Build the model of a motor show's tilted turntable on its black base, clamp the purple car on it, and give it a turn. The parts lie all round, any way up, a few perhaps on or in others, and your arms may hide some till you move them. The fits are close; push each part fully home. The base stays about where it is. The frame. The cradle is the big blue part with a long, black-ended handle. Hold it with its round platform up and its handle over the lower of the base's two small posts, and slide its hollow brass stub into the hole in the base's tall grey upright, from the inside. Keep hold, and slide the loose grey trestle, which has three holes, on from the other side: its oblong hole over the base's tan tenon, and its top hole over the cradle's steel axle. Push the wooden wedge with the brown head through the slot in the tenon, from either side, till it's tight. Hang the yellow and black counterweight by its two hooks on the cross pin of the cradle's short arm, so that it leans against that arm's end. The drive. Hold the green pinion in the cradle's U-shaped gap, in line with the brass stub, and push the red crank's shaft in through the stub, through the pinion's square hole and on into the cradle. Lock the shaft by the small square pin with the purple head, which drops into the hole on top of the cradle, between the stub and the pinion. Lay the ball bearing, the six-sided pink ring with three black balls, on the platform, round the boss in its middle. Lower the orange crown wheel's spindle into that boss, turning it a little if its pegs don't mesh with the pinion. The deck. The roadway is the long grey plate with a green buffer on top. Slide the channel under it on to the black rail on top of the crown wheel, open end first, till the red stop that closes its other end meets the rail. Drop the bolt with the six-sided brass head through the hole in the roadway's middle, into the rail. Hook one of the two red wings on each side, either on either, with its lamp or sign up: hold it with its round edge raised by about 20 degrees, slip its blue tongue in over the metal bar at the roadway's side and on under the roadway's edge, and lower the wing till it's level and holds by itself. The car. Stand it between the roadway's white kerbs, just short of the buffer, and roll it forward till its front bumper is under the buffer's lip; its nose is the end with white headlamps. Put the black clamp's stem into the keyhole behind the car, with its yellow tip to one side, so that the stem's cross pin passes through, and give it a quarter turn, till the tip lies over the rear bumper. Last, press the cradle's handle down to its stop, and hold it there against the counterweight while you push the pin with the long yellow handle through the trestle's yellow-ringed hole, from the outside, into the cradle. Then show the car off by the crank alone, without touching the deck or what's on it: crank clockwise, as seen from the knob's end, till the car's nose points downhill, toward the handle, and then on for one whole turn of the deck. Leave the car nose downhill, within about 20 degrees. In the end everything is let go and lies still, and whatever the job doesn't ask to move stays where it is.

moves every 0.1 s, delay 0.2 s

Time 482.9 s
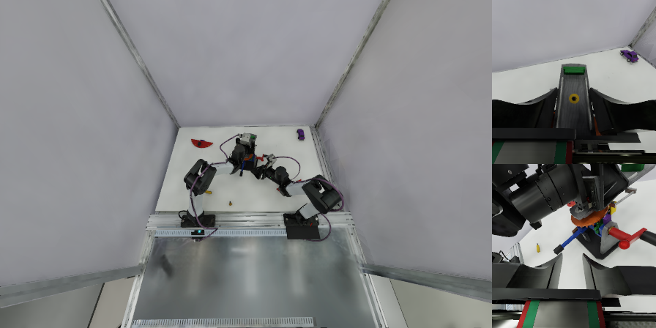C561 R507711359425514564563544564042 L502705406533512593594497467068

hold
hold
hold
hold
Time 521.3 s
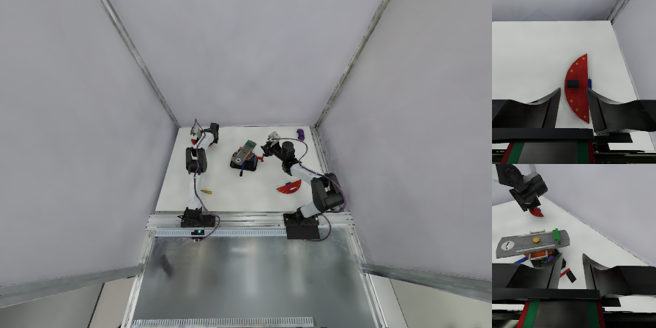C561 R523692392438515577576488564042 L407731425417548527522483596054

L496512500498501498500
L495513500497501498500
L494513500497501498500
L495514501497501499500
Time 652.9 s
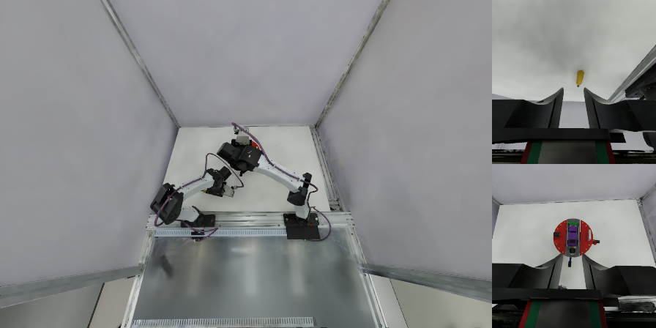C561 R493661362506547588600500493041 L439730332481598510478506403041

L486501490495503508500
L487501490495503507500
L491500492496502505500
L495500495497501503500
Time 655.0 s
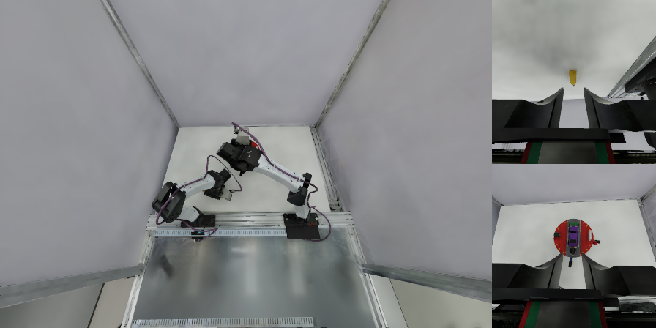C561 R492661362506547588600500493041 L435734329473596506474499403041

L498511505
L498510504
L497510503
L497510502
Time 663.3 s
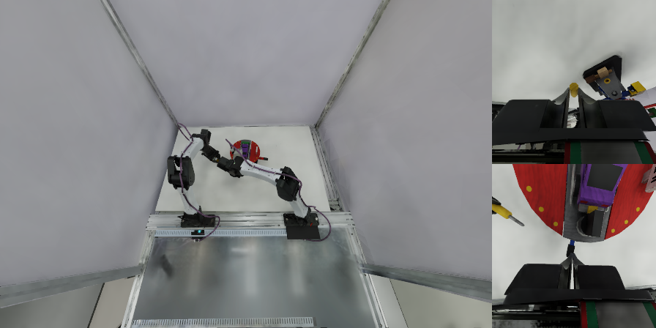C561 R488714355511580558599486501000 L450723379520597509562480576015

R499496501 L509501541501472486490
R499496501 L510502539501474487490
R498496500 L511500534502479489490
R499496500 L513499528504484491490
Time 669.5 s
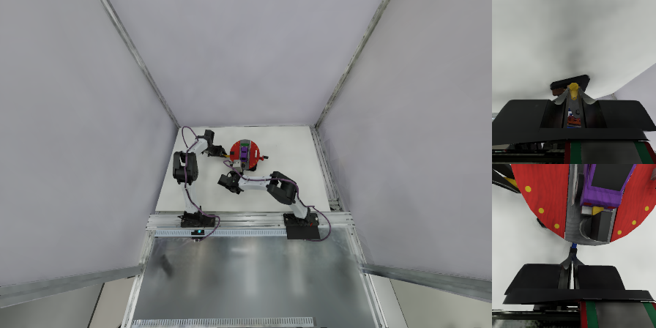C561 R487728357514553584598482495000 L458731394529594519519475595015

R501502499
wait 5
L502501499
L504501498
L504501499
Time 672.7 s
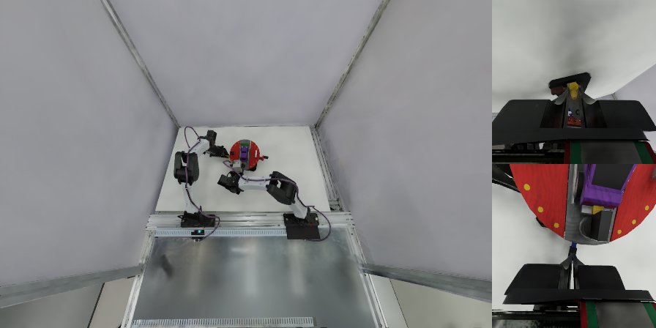C561 R488728357515553583598482494000 L462731394529594519519475595015

L507500499
L508500498
L510500498
L511500498
L511500498
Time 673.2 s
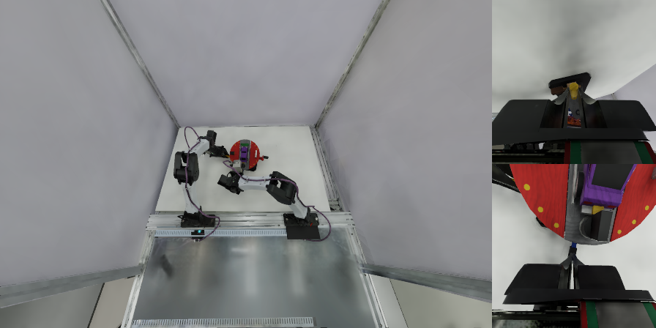C561 R488728357515553583598482494000 L462731394529594519519475595015

L508499499
L502499500
hold
hold
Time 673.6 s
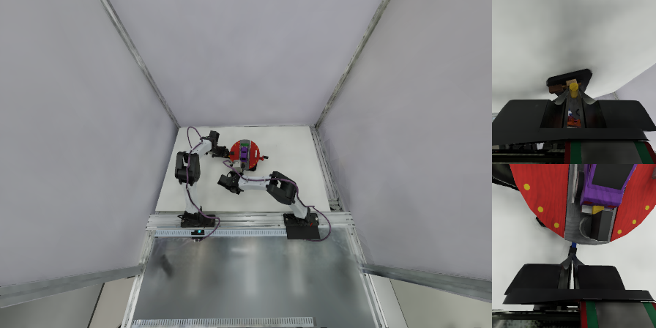C561 R488728357515553583598482495000 L466731393530593519520474595015

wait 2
L503499499
L506500499
L505500499
L507499499
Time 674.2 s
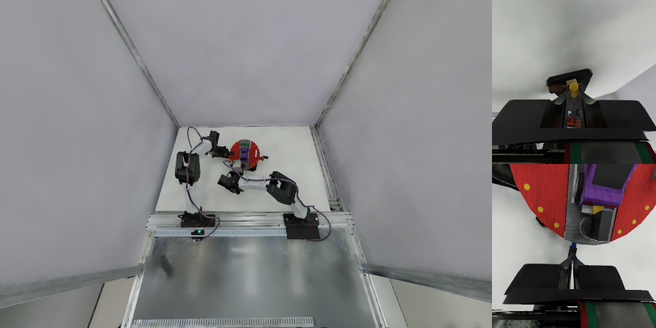C561 R488728357515553583598482495000 L466731393530593519519475595015

L507499499500499502490
L505499499
L503499500
L503499500
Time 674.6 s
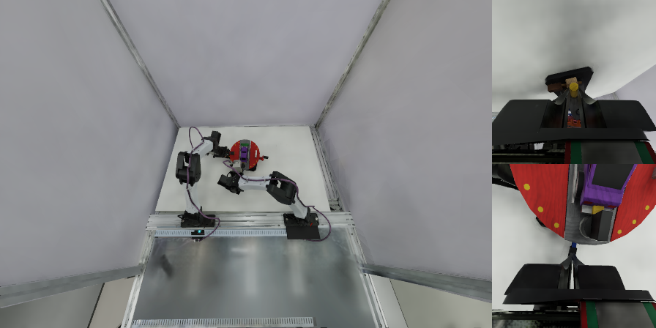C561 R488728357515553583598482495000 L468731392530594519518475595015

L503500500
L503500500
L503500500
L503500500
L503500500
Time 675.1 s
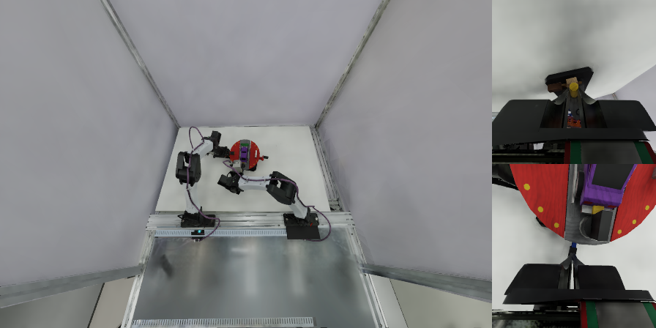C561 R488728357515553583598482495000 L468731392529594519518475595015

L503500500
L503500500
L503500500
L503500500
L503500500
L503500500
L502500500
hold
L501500500500500500531
L501500500500500500531
L501500500500500500528
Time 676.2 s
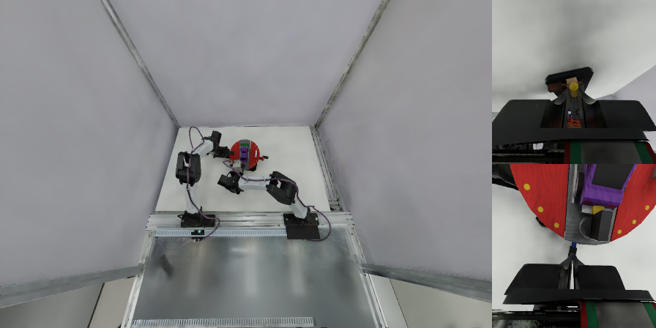C561 R488728357515553583598482495000 L468731392528594519518475595016

L497499501
L493499503
L493499503
L495499502
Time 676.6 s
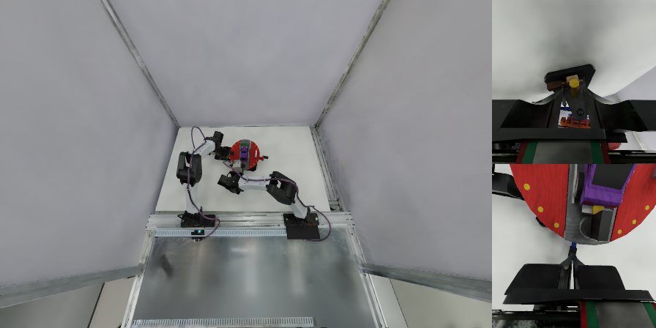C561 R488728357515553583598482495000 L470731391528594519519476595045

R500497499 L494494501
R500494498 L494488499
R499490494 L494481496
R498485491 L493473494
R498480487 L492462492
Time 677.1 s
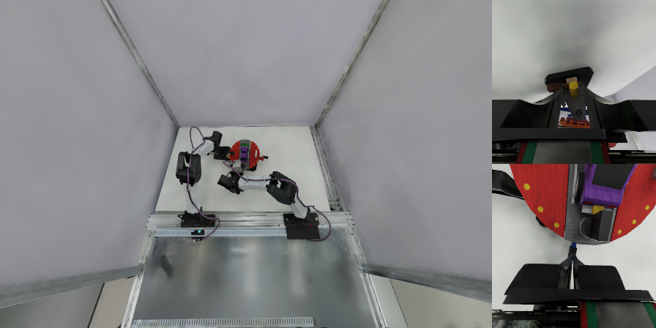C561 R488728357515554583598481495000 L468731392527594519517476596045

R496474485 L491452492
R497464484501500501500 L488447494503501499500
R498455484501499501500 L485447493504501499500
R504454487499497500500 L478450490503500500500
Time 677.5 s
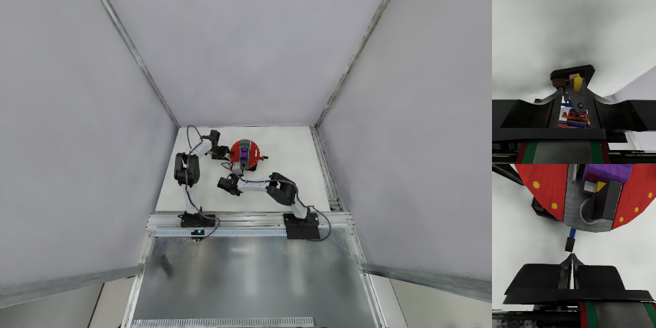C561 R489729351516558580597476498000 L465726390527595517516478596045

R508454491497496499500 L473453488502499501500
R507455497499497501500 L478460489
R506456501499496501500 L475461488502499502500
R505458502499495501500 L472463486502498503500
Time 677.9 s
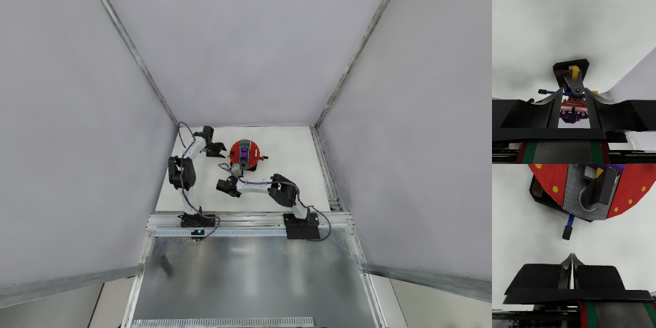C561 R491726345518564575595470504000 L458715389526594520513476596045

R506459502499493501500 L466462483503497504500
R503460506501495503500 L474468487503498503500
R505460507501495503500 L472470484503497504500
R508463506500494501500 L472473481502497505500
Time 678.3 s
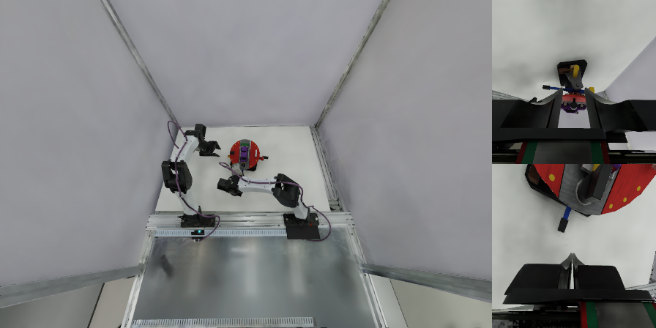C561 R493723342517570569593465512000 L449707386524595522508475597045

R511465505498492500500 L466474477502496505500
R508466506500494501500 L473479479501497505500
R510467505500493501514 L472483474500496505500
R513469503498492500505 L473489469498496505500
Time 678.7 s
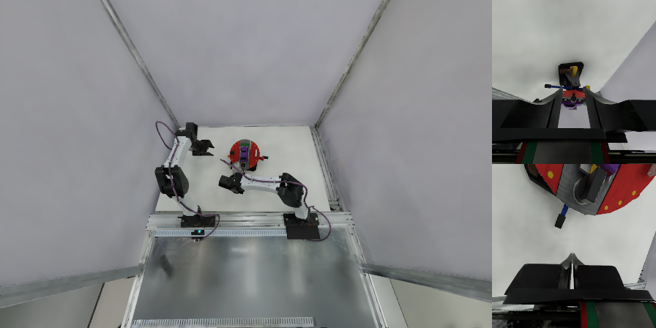C561 R496720341515575565591464520000 L440699384519594528503471596045

R516470502496490499505 L469491463497495506500
R513471504499492501500 L475492470498497505500
R514472504499491501505 L476491468499496506500
R514474502498490500505 L478494464498496506500
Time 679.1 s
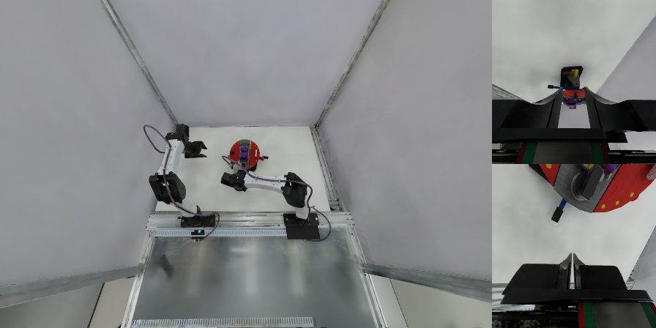C561 R499718339513580559588463530002 L431695378514594530497470595045

R516474501496488500505 L474496457497494506500
R512474504499491501500 L479496466498496505500
R513474503499490502505 L480496465498496505500
R513475502499488502505 L483499462497496505500
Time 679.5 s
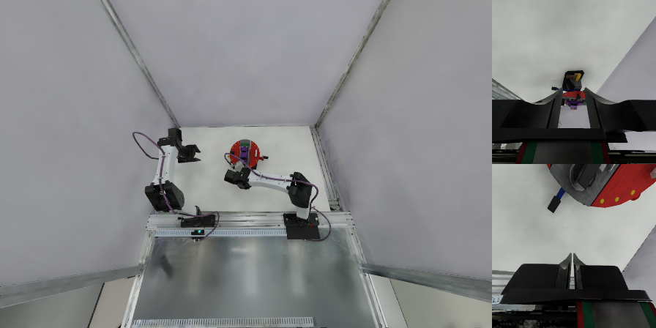C561 R503716338511585552583464542003 L424692369508595532491469595045

R516476501497486501505 L481502454496495506500
R512476504500490502500 L484501462496496505500
R512476503499489503500 L485497462497497505500
R513478502499488503500 L485497461496498504500
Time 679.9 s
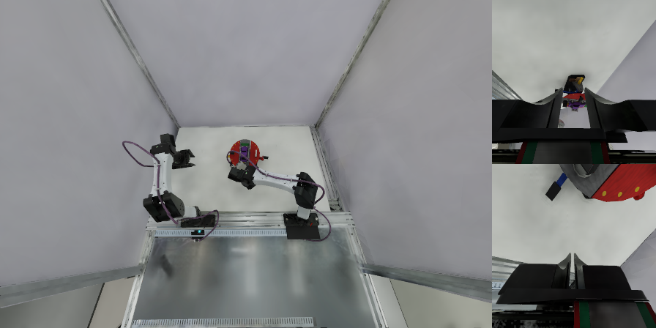C561 R507714336508589545578466553006 L418691360502595533485468594045

R516478500497486503500 L482498454495498504500
R518476499496482504500 L492498469498506504500
R519476497495479505500 L505500487501516504500
R520477494494476505506 L520509508503524503500
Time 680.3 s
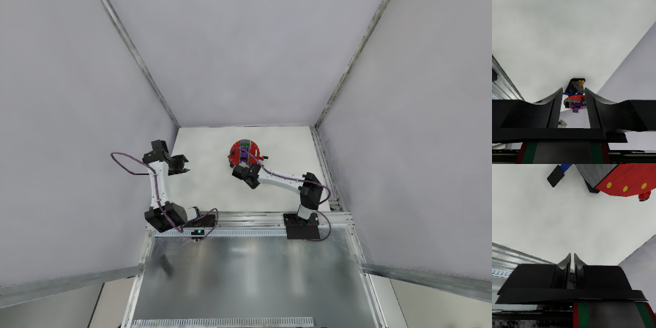C561 R511712334504593537571471564006 L411688350496594534480466592045

R520479493495475506506 L530516522504527502500
R513481497498480506500 L526514522505522501500
R511484497499480507500 L528513527506521501500
R510484497499480508500 L529512529508520501500
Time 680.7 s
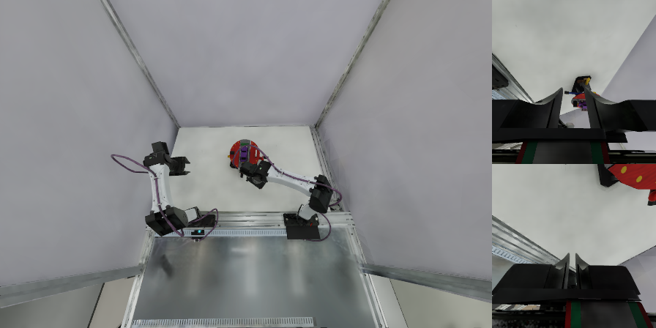C561 R517709330495597525557482580011 L415689350498593536497464593045

R509486498500482508500 L529512527507519501500
R509484498501482510505 L534514527508520501500
R507484497501480511505 L534514527509519501500
R507485498502482510500 L533513525509518501500
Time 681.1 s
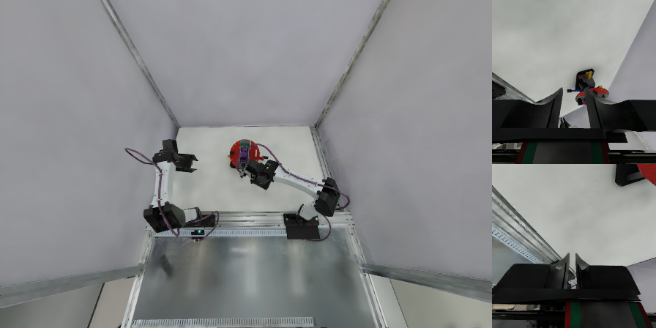C561 R521708327488598516544491589012 L423692357504591541514459590045

R506485498503481511500 L537514525509519500500
R506486497503481512500 L539514526509520500500
R506487497503482511500 L538514523509519500500
R506486497504480513505 L541514522509520500500
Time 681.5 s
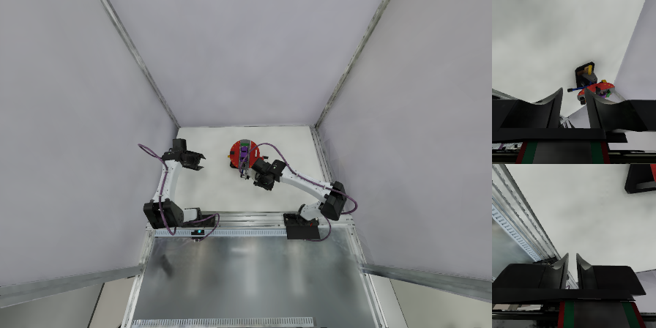C561 R524707324479597508529498596016 L433696362510588545528454584045

R506486496505478515505 L543514521510519499500
R505488497505482513500 L535510518509516499500
R505487496506481515500 L524507513506512499500
R504487496507479516500 L512502509505507500500
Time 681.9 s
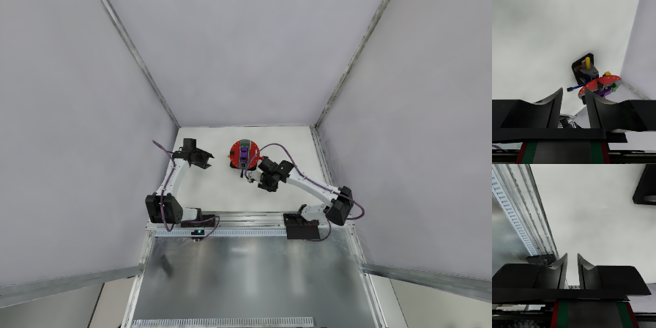C561 R527706322470595501513503599020 L444701367518586548541449575045

R509489496508476518509 L507501506503505500500
R512487497509475520509 L506501504502504500500
R510491514511481520516 L506502502502504500500
R508496529512487519511 L506502502502504500500
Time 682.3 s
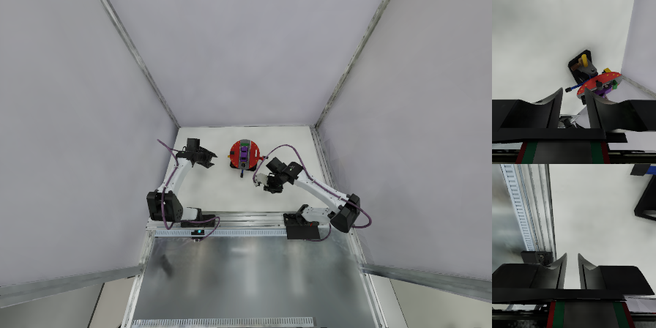C561 R531705319458591495496504600026 L447702369521584550544446572045

R504500538512491517507 L506502502501504500500
R497503545514494518506 L505502500500503500500
R489503550517495519505 L503502500
R485503554519497520500
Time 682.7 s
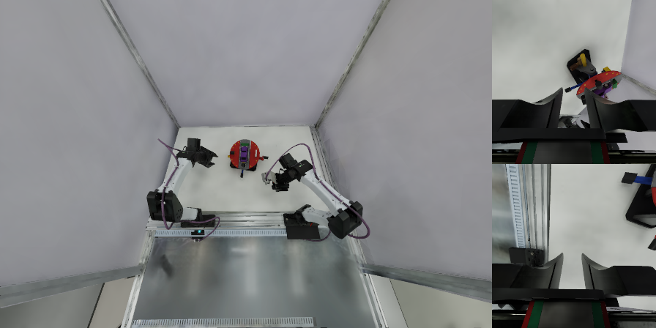C561 R537706325446584493489501599040 L448702370522583551546445569045

R486498545518497516500
R488496548519498517500
R490496551520499517500
R493498554521500518500
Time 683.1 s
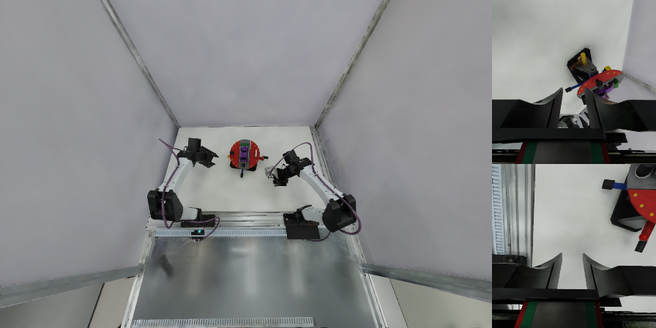C561 R535710336436576498489493599044 L449702370523583551547445569045

R496500557523500518500
R498497558526499519500
R499493554525499517500
R502492554527499517500
